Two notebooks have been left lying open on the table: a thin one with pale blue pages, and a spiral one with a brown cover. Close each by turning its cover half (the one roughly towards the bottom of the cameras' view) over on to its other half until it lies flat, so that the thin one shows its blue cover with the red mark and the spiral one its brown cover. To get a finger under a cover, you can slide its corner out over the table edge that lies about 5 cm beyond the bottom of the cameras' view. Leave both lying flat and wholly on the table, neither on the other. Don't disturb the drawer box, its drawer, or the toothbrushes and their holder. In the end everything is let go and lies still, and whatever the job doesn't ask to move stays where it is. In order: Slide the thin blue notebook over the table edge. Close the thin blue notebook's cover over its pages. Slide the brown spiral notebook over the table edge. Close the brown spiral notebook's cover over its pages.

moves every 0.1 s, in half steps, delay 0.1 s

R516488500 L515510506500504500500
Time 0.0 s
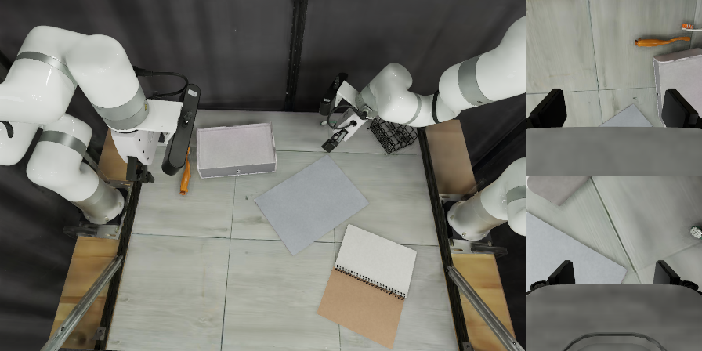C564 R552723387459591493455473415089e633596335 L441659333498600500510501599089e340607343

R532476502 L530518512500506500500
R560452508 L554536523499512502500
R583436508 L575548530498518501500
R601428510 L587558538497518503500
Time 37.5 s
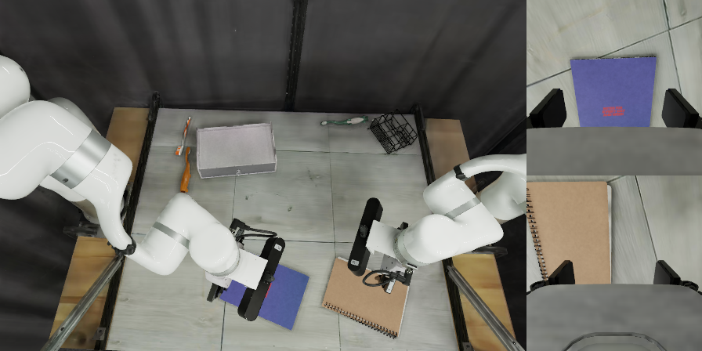C564 R578715292502600505462505408089e658593327 L480713287502600505539494592090e397597327

done
